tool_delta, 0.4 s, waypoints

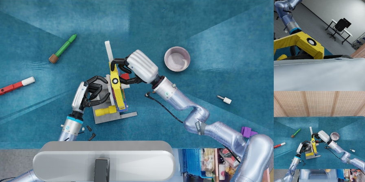R -75 845 198, -93 21 -29, -36 -56 75, 16, tips -14 96 110, -33 107 139, -35 76 91, -47 74 74, -61 70 60. L -101 912 160, 93 -31 22, -24 -1 97, 32, tips 9 94 120, 30 117 147, 31 83 91, 43 84 73, 56 79 58. Camera 1152, 0 99 16, 100 0 0

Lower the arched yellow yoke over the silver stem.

R494496502500501500484t500500500i500500500 L500500500500500500506t500500500i500500500
